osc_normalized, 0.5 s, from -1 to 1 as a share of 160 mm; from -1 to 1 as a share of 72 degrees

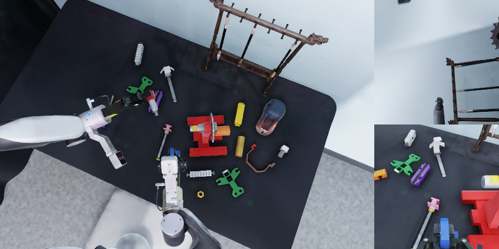R 405 4 131, 74 45 -50, 52 -85 0, 10. L 499 123 305, 72 -64 26, 31 -4 -95, 23. Camera 321 -96 1029, 21 11 -97, 48 -88 0

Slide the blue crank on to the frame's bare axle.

[0.263, 0.077, 0.293, 0.013, -0.022, 0.001, 1.00, 0.150, -0.082, -0.263, 0.011, 0.086, -0.004, 1.00]
